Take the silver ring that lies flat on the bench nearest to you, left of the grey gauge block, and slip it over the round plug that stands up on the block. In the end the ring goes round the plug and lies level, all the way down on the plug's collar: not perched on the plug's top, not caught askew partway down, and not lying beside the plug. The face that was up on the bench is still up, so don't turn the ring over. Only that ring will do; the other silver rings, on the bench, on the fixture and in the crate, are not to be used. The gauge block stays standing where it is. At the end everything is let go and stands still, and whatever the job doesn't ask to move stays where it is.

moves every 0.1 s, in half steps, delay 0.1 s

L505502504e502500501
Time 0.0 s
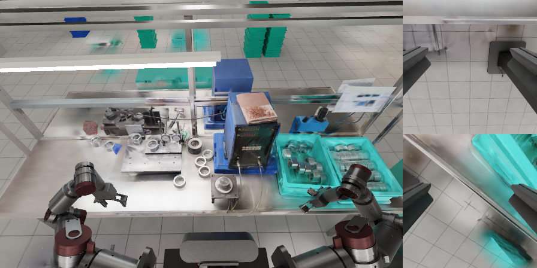C549 R629759365501595532577479560082e673716325 L393761360502600501600498501081e354714333

R504498500 L516512512502496501500e508502506
R504498500 L531524528504492502500e516502512
L545534544506490501500e524502520
L558542559508488502500e531502524
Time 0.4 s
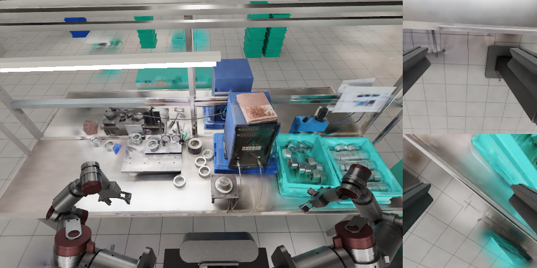C549 R629759365501595532577479560082e673716325 L399765367501600505600499507081e357714335

L568552571512488503500e539502530
L575558580518490504500e547504532
L579562589523492507500e551504531
L585562594528496507500e557502534
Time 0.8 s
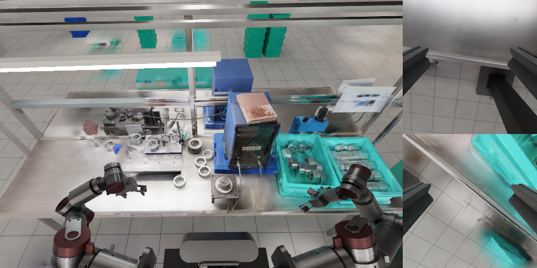C549 R629759365501595532577479560082e673716325 L412775382498599516599500517081e364714341

L592558595531504506500e559502530
L596552591533510505500e559502529
L602546583534516503500e561502525
L606540571534522503500e560502522
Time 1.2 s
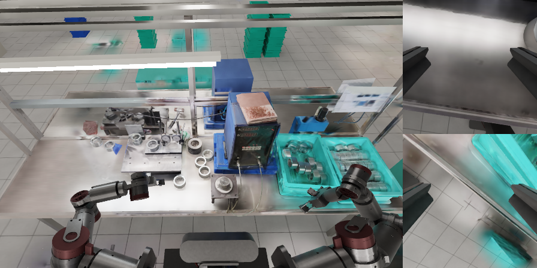C549 R629759365501595532577479560082e673716325 L431786403495592539599499515081e376714347

L608534557530524501500e559502520
L605528540526526501500e555502515
L595524524521528501500e548502512
L581522512517526502500e538500509
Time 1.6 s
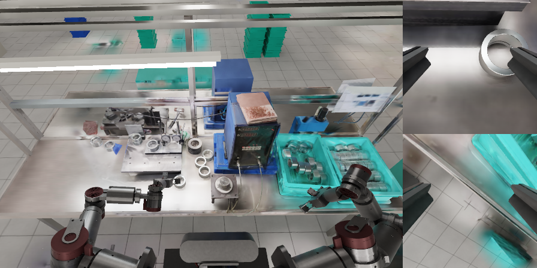C549 R629759365501595532577479560082e673716325 L453792415502581558600499498081e387714351

L558518504513518502500e529500505
L536510499506512501500e519502502
L513506495e506502501
L503506495
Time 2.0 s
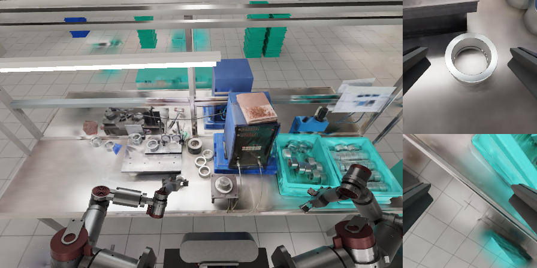C549 R629759365501595532577479560082e673716325 L464794417510576564599500486081e392714352

L499506493
L499504493
L498504495
L498506495
L499504497
hold
L502512496
L501524494
L501522494
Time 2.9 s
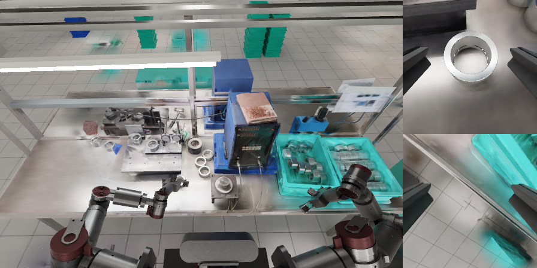C549 R629759365501595532577479560082e673716325 L464796416509576564599500486081e393715352

L501522498
L504526502
L504530502
L503522499
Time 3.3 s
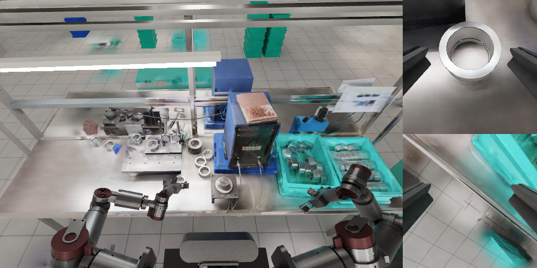C549 R629759365501595532577479560082e673716325 L464801416509576564599500486081e394717351

L502518505
L504520515
L505524518
L502516510
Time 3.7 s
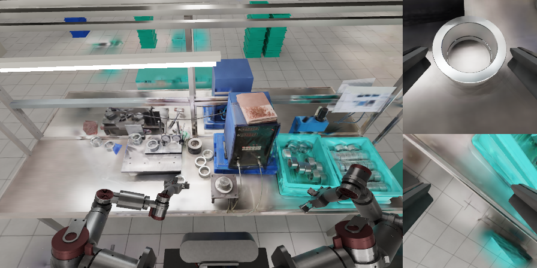C549 R629759365501595532577479560082e673716325 L464805419509576564599500486081e395718350

L503510512
L503510521
L503506517
L504502511
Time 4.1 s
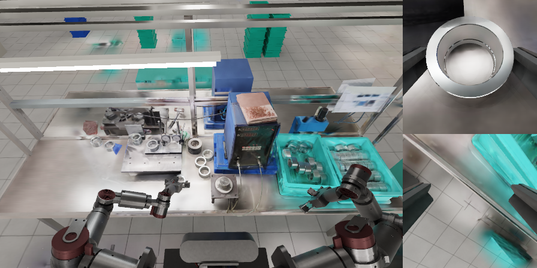C549 R629759365501595532577479560082e673716325 L465807422509576564599500486081e397719350

L502502505500500500460
L502500501500500500460
L500500500500500500460
L500500500500500500460
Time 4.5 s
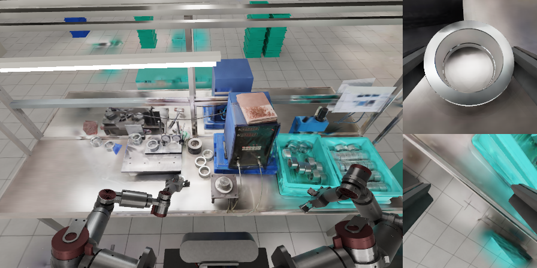C549 R629759365501595532577479560082e673716325 L465807423509576564599500486076e397719350

L500500500500500500460
L502488487
L501476476
L518454482500512500490
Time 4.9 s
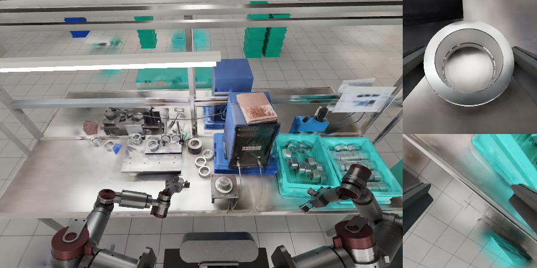C549 R629759365501595532577479560082e673716325 L466806419509577563599500485076e396717351

L533434491500524500490
L559428493501528498490
L578432491503530499490
L591436486501530498490
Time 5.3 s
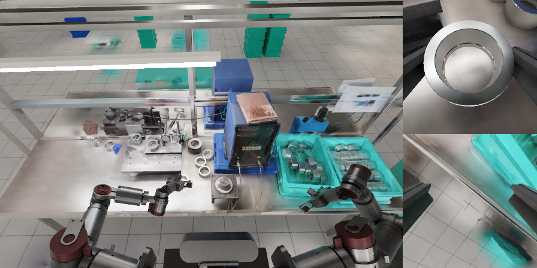C549 R629759365501595532577479560082e673716325 L476793416521577560594501466076e395711354

L594436485501530498490
L595436483501530498490
L595436483501530498490
L595436483501530498490
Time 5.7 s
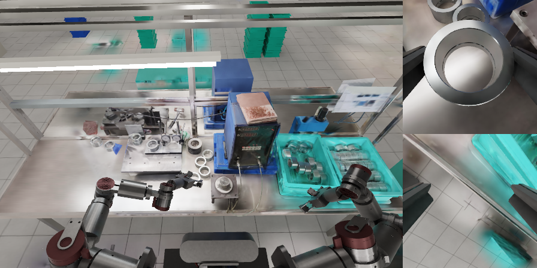C549 R629759365501595532577479560082e673716325 L493783413533577555585501448076e400704357

L593436483501530498490
L594434481501530498490
L595434483501530498490
L593436483499530497490
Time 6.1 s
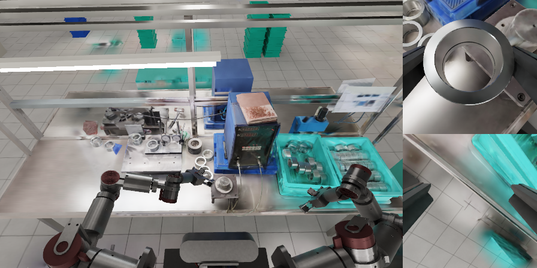C549 R629759365501595532577479560082e673716325 L514770408545577545569501428076e410693359

L591438482499528497490
L576448485499522497490
L562458486501518498490
L533476491501510498490
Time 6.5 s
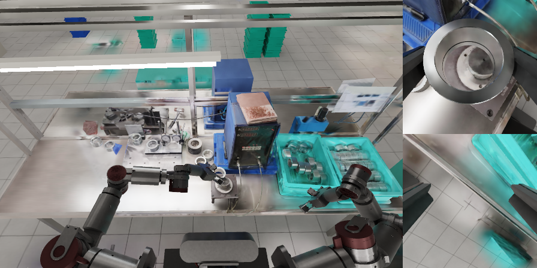C549 R629759365501595532577479560082e673716325 L529760405553577536555501417076e418686359

L512490497
hold
hold
hold
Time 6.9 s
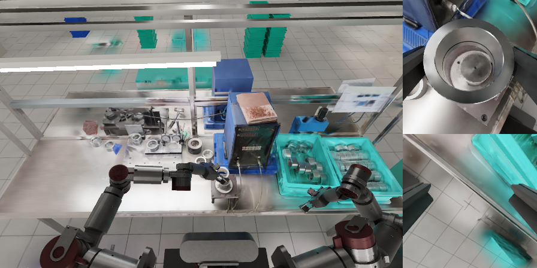C549 R629759365501595532577479560082e673716325 L531759404554577535554501416076e421686358

hold
L511524501e513514495
L529572500e537540487
L534584494e542548482
L519546489e525528490
L505512494
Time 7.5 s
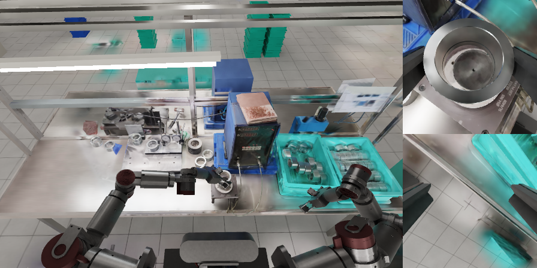C549 R629759365501595532577479560082e673716325 L536771404554576535554501416076e425691357

hold
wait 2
L500502500
L501506498
L500508500
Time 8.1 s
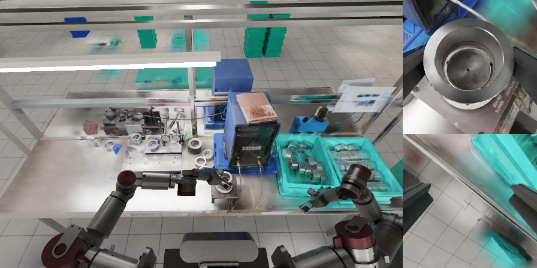C549 R629759365501595532577479560082e673716325 L536771404554576535554501416076e426692357

L500508500
L500508500
L500510500
L500518500
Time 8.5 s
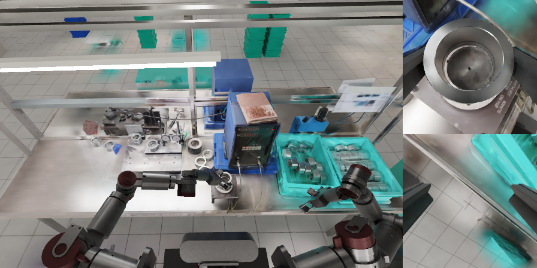C549 R629759365501595532577479560082e673716325 L536772404554576535554501416076e426693356

L500526500
L501530498
L498530499
L499526497
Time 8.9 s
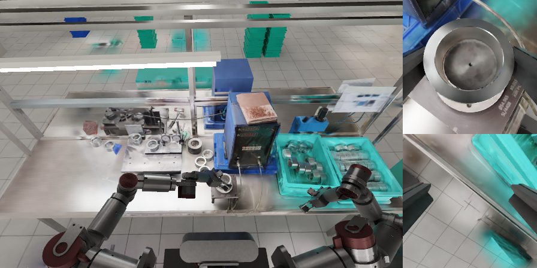C549 R629759365501595532577479560082e673716325 L535778404554576535554501416076e426696356

L501522498
L500516500
L500512500
L500506500500500500514
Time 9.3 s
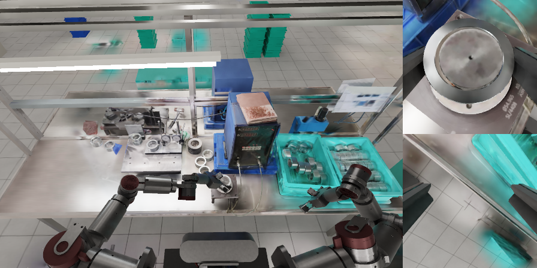C549 R629759365501595532577479560082e673716325 L535781404554576535554501416076e427698355

L501504498499500502507
L498502499499500502506
hold
hold
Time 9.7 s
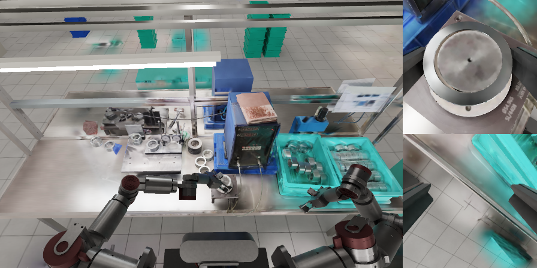C549 R629759365501595532577479560082e673716325 L536781404554576535554501416081e427697355

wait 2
L500490500
L500480500
L498464499
L496450498
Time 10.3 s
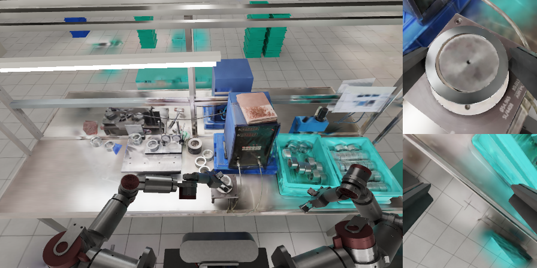C549 R629759365501595532577479560082e673716325 L536778404554577535554501416081e426695356

L482436491
L467428482
L446428474
L433432468
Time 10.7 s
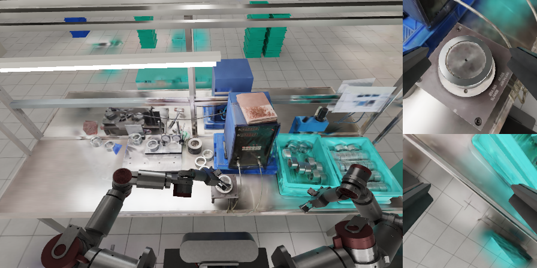C549 R629759365501595532577479560082e673716325 L530764398554577534554500416081e419689359

L457460484
L486488502
hold
hold
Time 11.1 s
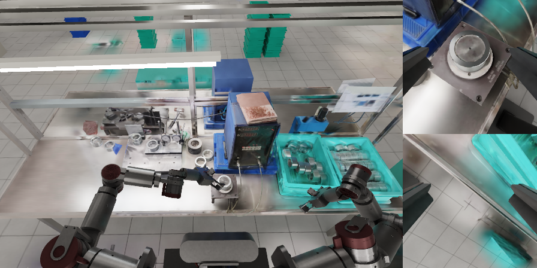C549 R629759365501595532577479560082e673716325 L524759397554576535554501416081e412685360

hold
hold
hold
hold
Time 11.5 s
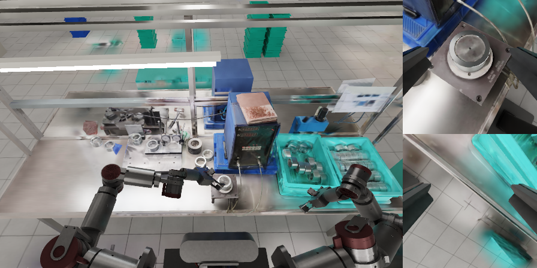C549 R629759365501595532577479560082e673716325 L524759397554576535554501416081e412685360

hold
hold
hold
hold
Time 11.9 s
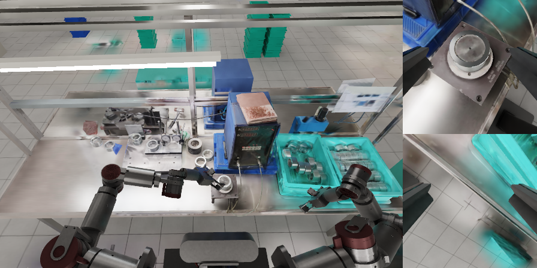C549 R629759365501595532577479560082e673716325 L524759397554576535554501416081e412685360

hold
hold
hold
hold
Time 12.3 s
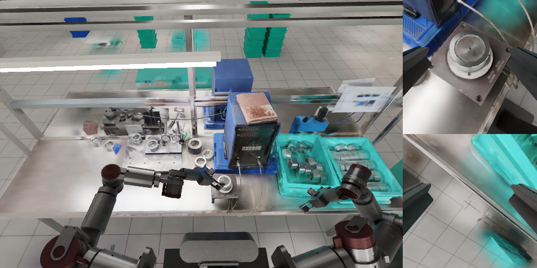C549 R629759365501595532577479560082e673716325 L524759397554576535554501416081e412685360

done
